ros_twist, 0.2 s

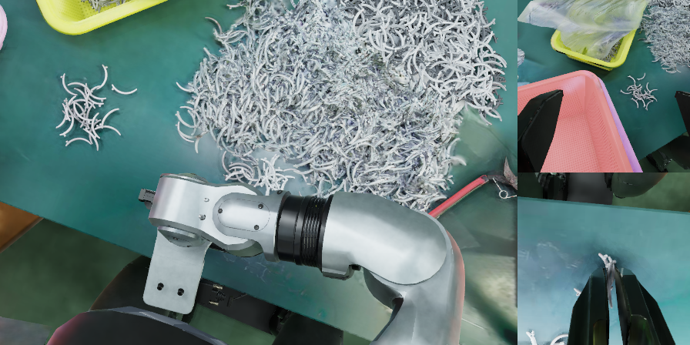R 121 62 14, -18 -2 -98, -11 99 0, 5. L 147 353 259, 72 -37 -59, -45 -90 2, 82. Camera 172 3 743, 5 3 -100, 38 -92 0

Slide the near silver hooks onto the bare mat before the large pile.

right_twist: {linear: {x: -0.026, y: 0.023, z: 0.001}, angular: {x: -0.02, y: 0.00, z: 0.05}}
right_gripper: {position: 0.000}
left_twist: {linear: {x: 0.000, y: 0.000, z: 0.000}, angular: {x: 0.00, y: 0.00, z: 0.00}}
left_gripper: {position: 0.082}
